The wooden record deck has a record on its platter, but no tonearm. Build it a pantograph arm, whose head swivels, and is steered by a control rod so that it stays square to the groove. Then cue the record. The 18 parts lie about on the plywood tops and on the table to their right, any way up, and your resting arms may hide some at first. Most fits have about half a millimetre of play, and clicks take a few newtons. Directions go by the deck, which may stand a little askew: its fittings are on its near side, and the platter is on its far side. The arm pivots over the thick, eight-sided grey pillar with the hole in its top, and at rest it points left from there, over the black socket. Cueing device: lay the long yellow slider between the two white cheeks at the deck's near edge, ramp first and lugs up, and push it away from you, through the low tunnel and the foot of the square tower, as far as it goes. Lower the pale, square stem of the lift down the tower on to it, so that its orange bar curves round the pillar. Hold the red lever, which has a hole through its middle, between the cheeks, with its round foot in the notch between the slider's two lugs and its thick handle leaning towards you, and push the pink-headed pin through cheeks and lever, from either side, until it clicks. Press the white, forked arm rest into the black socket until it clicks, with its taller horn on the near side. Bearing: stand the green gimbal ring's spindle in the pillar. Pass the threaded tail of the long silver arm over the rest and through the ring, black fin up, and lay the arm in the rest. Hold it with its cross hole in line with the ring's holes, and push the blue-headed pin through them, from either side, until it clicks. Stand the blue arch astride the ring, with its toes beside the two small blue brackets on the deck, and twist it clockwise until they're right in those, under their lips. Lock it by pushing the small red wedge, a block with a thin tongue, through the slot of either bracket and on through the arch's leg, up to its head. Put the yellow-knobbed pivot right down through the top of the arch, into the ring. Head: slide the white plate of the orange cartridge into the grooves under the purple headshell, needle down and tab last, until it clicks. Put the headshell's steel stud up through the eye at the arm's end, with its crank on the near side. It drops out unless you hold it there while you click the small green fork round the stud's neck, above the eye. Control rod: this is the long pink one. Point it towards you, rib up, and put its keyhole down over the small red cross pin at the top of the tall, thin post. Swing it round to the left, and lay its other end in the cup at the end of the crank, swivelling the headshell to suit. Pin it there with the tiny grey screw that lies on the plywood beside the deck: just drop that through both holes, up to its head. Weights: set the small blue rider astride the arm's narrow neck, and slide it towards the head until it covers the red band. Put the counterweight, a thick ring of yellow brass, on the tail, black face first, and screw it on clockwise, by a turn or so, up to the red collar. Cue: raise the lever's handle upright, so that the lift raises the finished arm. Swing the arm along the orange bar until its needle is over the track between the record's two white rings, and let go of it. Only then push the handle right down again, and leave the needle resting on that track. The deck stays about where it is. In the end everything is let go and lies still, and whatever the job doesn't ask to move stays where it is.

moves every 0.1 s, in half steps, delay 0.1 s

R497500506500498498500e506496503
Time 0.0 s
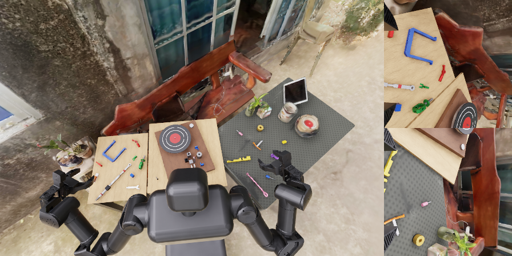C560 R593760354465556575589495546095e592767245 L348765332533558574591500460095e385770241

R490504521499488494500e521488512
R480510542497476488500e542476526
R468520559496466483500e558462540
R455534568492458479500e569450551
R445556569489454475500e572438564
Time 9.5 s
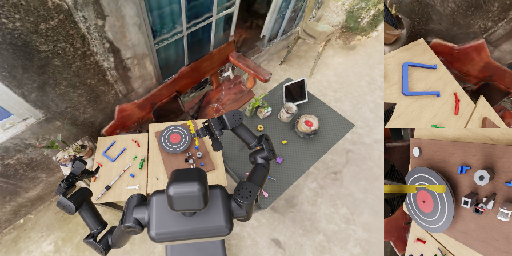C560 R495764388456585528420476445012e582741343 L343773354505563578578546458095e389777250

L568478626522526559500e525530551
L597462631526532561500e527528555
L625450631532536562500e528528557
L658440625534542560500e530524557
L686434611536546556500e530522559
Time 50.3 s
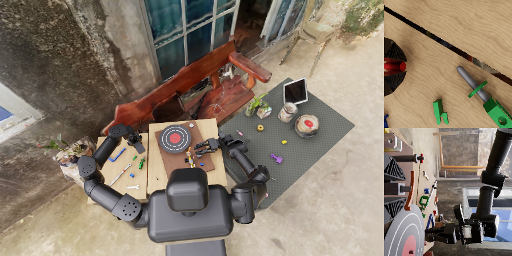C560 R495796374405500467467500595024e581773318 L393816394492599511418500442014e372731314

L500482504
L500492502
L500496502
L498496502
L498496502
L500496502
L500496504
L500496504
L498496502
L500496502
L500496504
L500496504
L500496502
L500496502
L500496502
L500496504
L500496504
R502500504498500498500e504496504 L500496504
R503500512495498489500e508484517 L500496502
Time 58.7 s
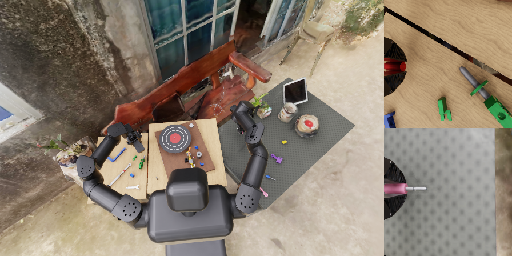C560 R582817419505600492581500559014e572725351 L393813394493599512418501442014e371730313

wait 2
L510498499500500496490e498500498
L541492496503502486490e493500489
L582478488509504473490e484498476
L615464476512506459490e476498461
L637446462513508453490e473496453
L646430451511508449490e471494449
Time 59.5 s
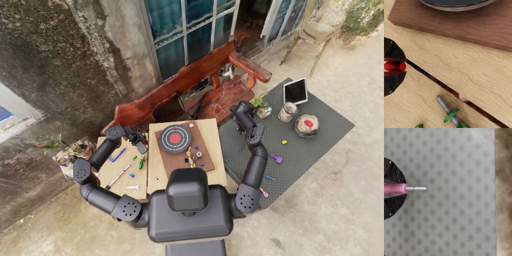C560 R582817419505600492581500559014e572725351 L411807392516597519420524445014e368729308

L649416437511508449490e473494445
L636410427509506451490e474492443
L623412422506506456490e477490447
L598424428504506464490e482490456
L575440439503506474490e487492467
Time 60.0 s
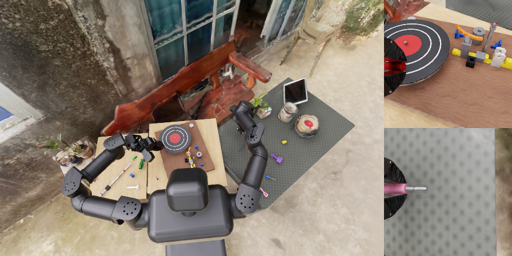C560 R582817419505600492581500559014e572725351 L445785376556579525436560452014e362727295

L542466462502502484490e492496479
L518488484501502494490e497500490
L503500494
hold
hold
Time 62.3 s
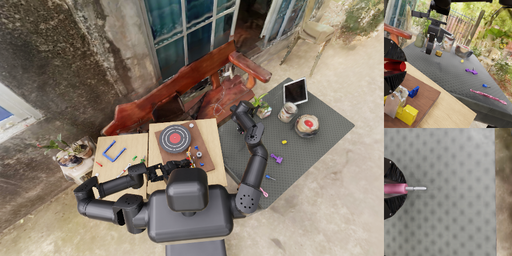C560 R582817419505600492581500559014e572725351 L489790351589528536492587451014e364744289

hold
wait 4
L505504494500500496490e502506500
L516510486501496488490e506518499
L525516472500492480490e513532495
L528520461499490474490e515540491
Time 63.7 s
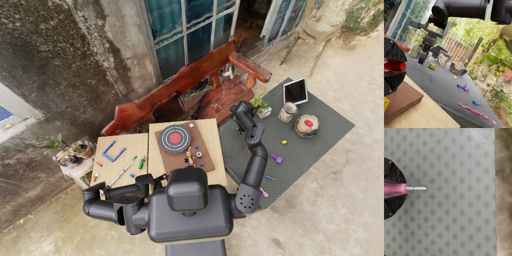C560 R582817419505600492581500559014e572725351 L495793343589509544515587453014e367753288

hold
hold
R496500500e500498500
R486496503500494500490e502494500
R467492505502488500490e504488500
R447490507504482500490e508480499
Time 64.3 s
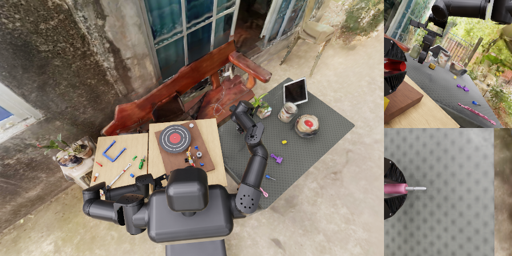C560 R580816419506600493579500561014e572724351 L495793343589509544515587452014e367753288

R433486503506478503490e508474499
R420480500506472503490e510468497
R414474493506470501490e510464497
R405474484508466501490e511462495
R404470472508464501490e515460491
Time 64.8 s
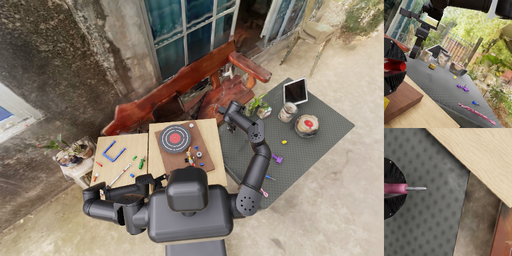C560 R559811418506600501561496579014e575715350 L495793343589509544515587452014e367753288

R404468460508462501490e515458489
R403466450510460501490e515458489
R410466438510460499490e515458487
R421468428508460497490e513460487
R430468420508460497490e514462485
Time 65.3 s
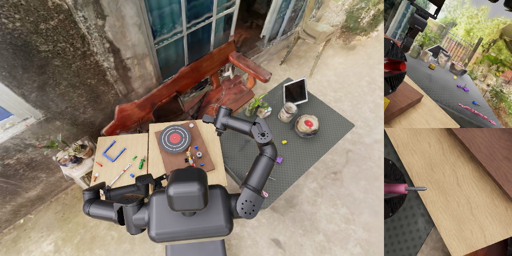C560 R539804407505599510534489593014e578706348 L495793343589509544515587452014e367753288

R440470415508464497490e514462485
R450474415508466497490e514466485
R462478418508466497490e514470485
R474482423506470497490e514472485
R483486432506476497490e509476487
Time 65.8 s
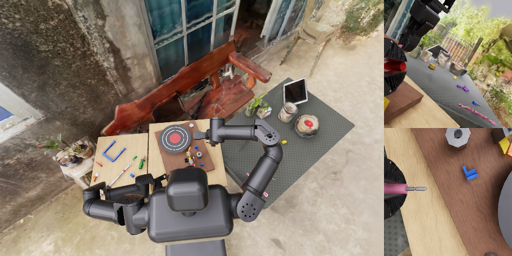C560 R525797385503598519501481598014e582697344 L495793343589509544515587452014e367753288

R488488444506480499490e507482489
R492492459502484498490e507486491
R496496476502492498490e502492496
R499498490e500498498
hold
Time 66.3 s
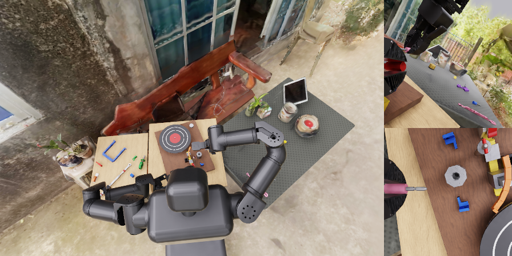C560 R524795376502597523491477597014e583694342 L495793343589509544515587452014e367753288

hold
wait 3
R478516480500488502490e493504505
R433546431499468508490e476516520
R400568379497452514490e461528530
R420558379493460511490e465526527
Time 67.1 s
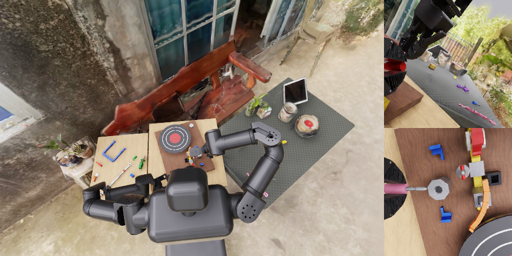C560 R514800369494597524478475594014e581695344 L495793343589509544515587452014e367753288

R467528434495482506490e483514512
R494508483
hold
hold
hold
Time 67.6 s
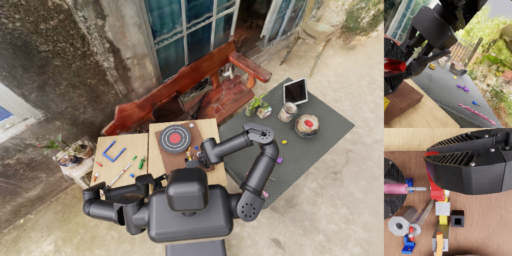C560 R507805357488597521467476591014e577698347 L495793343589509544515587452014e367753288

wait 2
L500502500
L500506500
L500508498
L500508496
L500508496
L502510496500502498490
L502510496
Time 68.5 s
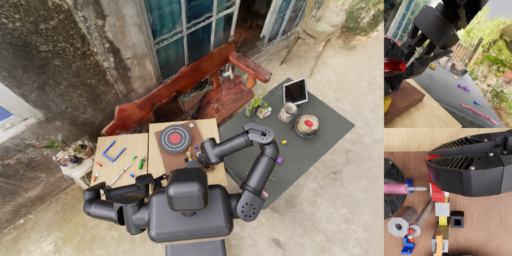C560 R507805357488597521467476591014e577698347 L495794344589509544515587453014e368753288

L500512498
L500510496
L500510496
L500508496
L500508496
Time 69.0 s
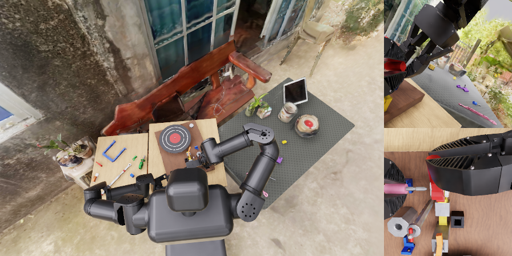C560 R507805357488597521467476591014e577698347 L495795344590507544516587453014e368754289

L500508496
L500508496
L500508496
L500508496
L500508496
L500508496
L500508496
L500508496
L500508496
L500508496
L500508496
L500504496e500500500
L500496496e498496500
L500492496e496494498
L500494496e498496500
L500496500
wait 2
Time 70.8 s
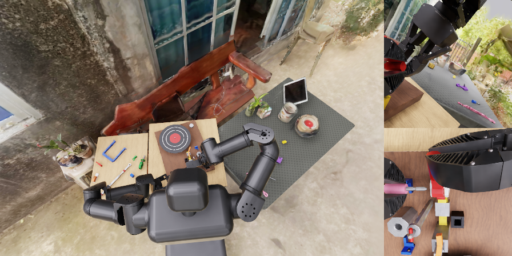C560 R507805357488597521467476591014e577698347 L495795343590508544515587452014e368753288

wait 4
L500502500
L500506500
L500508500
L500510500
L500510500
L500510500
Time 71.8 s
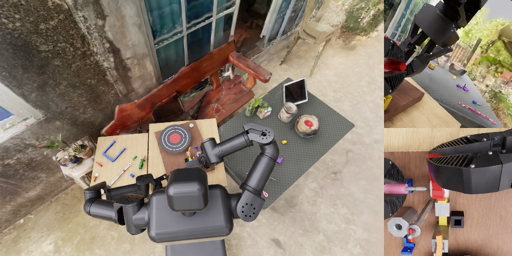C560 R507805357488597521467476591014e577698347 L495795343589508544516587453014e368753289

L500506498
L500504498
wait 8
L500502498
L500506498
L500508500
L500508500
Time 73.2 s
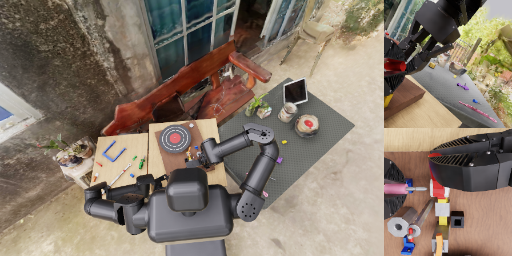C560 R507805357488597521467476591014e577698347 L495797343590508544515587453014e368754289

L500508500
L500508500
L500508500
L500508500
L500506500
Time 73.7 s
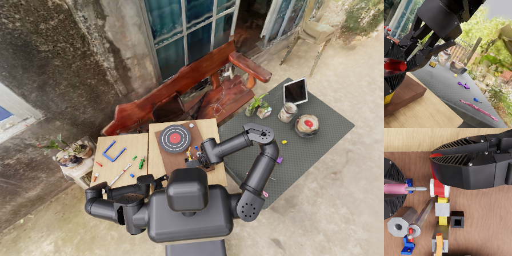C560 R507805357488597521467476591014e577698347 L495799343590508544515587453014e369755289

hold
hold
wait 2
R498500498
R496500496
R496500498
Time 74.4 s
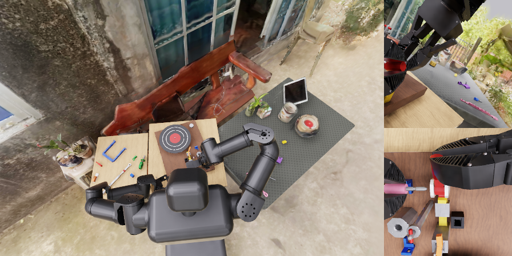C560 R507805356488597521467476592014e577699347 L495799343590508544515587453014e369755289

hold
R496498502
R494498501
R494498501
R494498501
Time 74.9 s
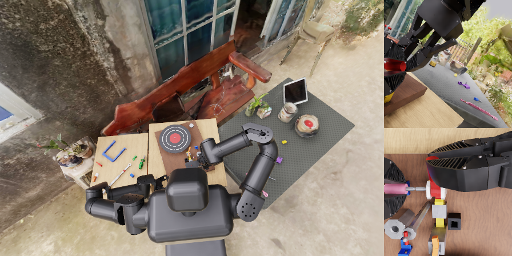C560 R506805356488597521467476591014e576699347 L495799343590508544515587453014e369755289

R494498501
R492500501
R492500499
R494500499
R494500497
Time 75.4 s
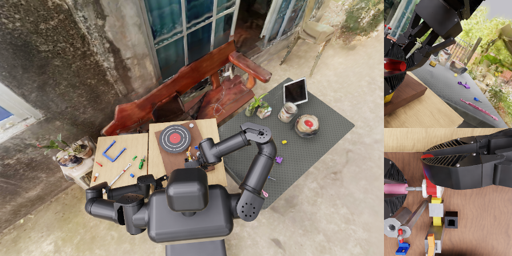C560 R505805356488597521467476591014e574699348 L495799343590508544515587453014e369755289

R492500497
R490500497
R494500497
hold
hold
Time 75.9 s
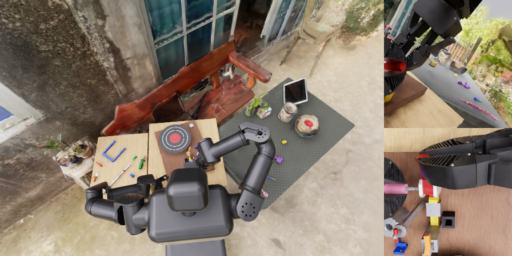C560 R504805355488597521467476591014e573699349 L495799343590508544515587453014e369755289

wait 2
R494500497
R490500497
R490500497
R492500497
R492500497
R492500497
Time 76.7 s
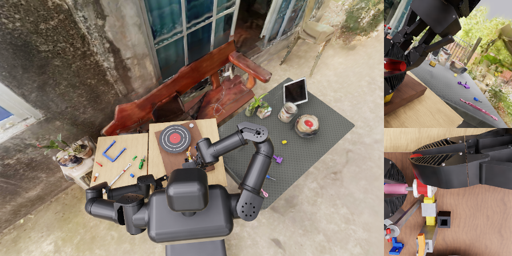C560 R502805355488597521467476591014e571699349 L495799343590508544515587453014e369755289

R496500498
R496500498498498500490
R494500497
R492500497
R490500497
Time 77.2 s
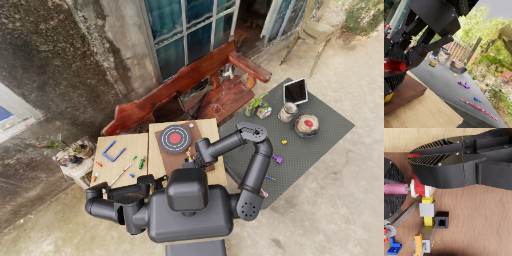C560 R501805355488597521467477591014e570699350 L495799343590508544515587453014e369755289

R488500495
R484500494
R483500494
R481500494
R481500492
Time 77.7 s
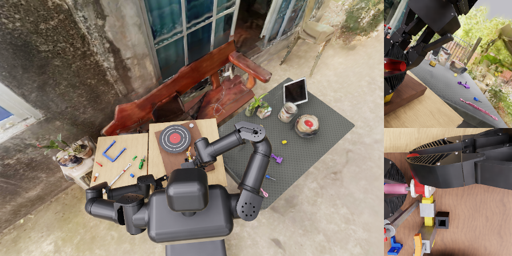C560 R501805355490597521467477592014e568699350 L495799343590508544515587453014e369755289

R481500492499498506490
R481500492499498506490
R481498492497498506490
R481498492497498506490
R481498492497498506490
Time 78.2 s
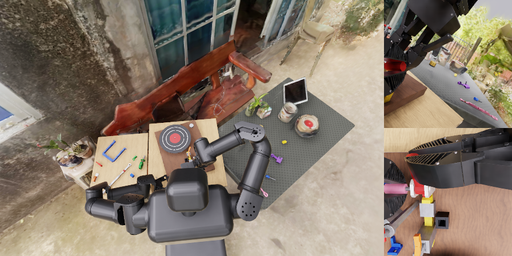C560 R501805355490597521467477592014e568699350 L495799343590508544515587453014e369755289

R481498492499498506490
R481498492499498506490
R481498492497498506490
R481498492497498506490
R481498492497498506490
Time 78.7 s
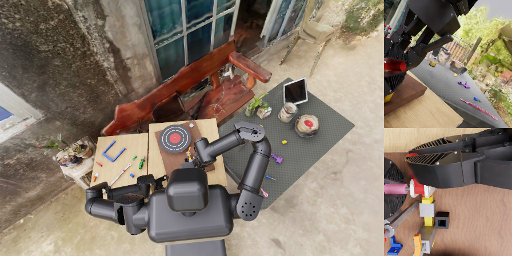C560 R501805355490597521467477592014e568699350 L495799343590508544515587453014e369755289

R481498492499498506490
R481498492499498506490
R481498492497498506490
R481498492497498506490
R486498495498498504490e504512502
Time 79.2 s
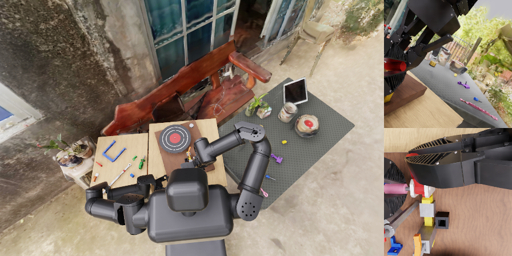C560 R501806355490597521467477592014e568700350 L495799343590508544515587453014e369755289

R500498500498500500490e516530502
R508498503498502498490e518534502
R506498501e512520499
hold
hold
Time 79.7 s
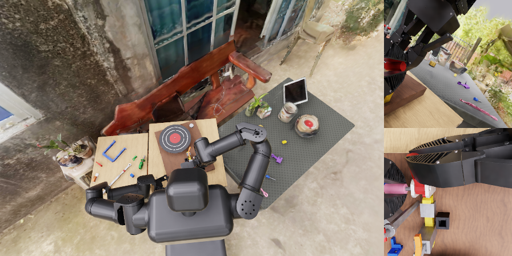C560 R501805355491598520467478592014e570704351 L495799343590508544515587453014e369755289

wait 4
R500500500
R496500500
R494500497
R492500497e488480501
R490500497e486476499
R490500497
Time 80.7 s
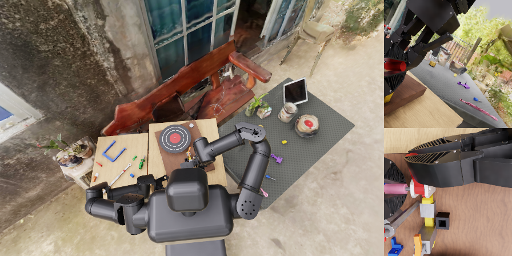C560 R501805354492598520468478592014e568704351 L495799343590508544515587453014e369755289

R488500497
R486500497
R486500495498500502490
R486500495
R486500497e488484501
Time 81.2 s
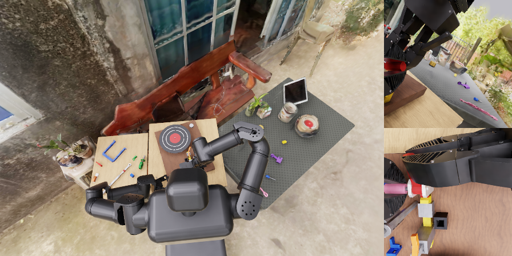C560 R500805354492598520468479592014e566702351 L495799343590508544515587453014e369755289

R484500496e488484499
R490500497
R492500497
R494500497
R494500497
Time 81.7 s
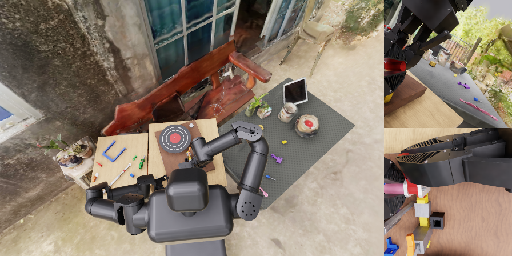C560 R499805354492598519468479592014e565700351 L495799343590508544515587453014e369755289

R494500497
R494500497
R494500497
R494500499
R496500500
R496500500
R496500500
R496500500
R496500500
R496500500
R496500500
R496500500
hold
R496500500500500502514 L500500500500502500515
R496500500500500502510 L500500500500502500515
R498498500500500502507 L500500500500500500513
L502496500500500500506
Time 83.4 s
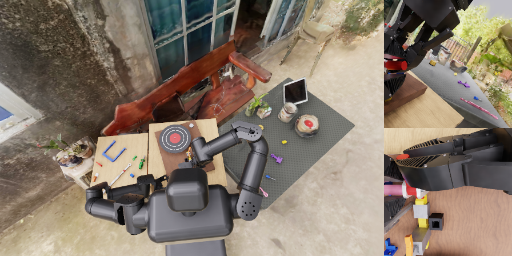C560 R499806353492598518468480592022e565700351 L495800343590509543515587452026e369755289

R498498502 L502496500
L502496498
L500496500
L500494500
R502490502 L502496500
R508484503 L502496498
R510482503 L502496498
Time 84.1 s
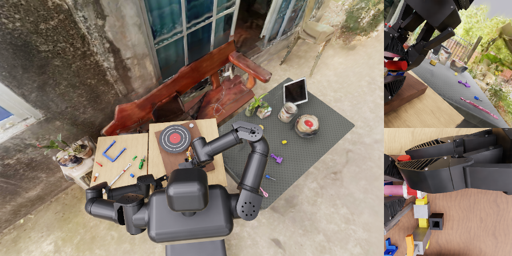C560 R499805353491598518468480592022e566700351 L495800343590509543515587452028e369755289

R514484503 L502496500
R516486504 L502496500
R516488506 L502496498
R514490505 L502496498
R516490506e503482492 L502496500
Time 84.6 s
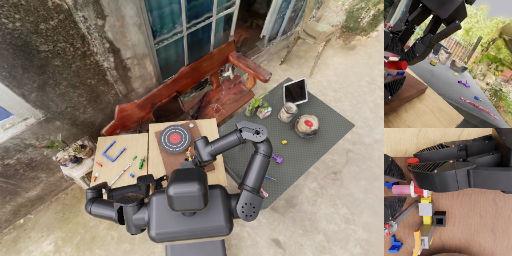C560 R500801353489598518468479592022e569697349 L495800343590509543515587452028e369755289

R516492504e503482492 L502494500
R516494504 L502496498
R514496501 L502496498
R514494501 L500496500
R514494503 L500496500
